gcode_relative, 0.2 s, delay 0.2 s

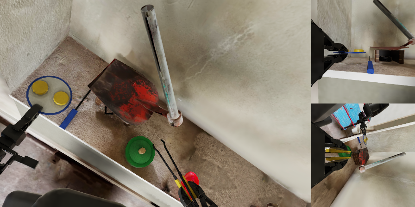R 229 -383 217, 68 65 -34, 69 -73 0, 32. L 386 191 75, 96 -28 -3, -3 1 -100, 5. Camera 144 53 1004, 40 -29 -87, 19 -90 39

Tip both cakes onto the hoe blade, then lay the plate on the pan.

T1 G91 G1 X0.0 Y0.0 Z0.0 A0.0 B0.0 C0.0 S28.1
T2 G91 G1 X-0.3 Y0.8 Z-0.8 A0.0 B0.1 C0.1 S0.0
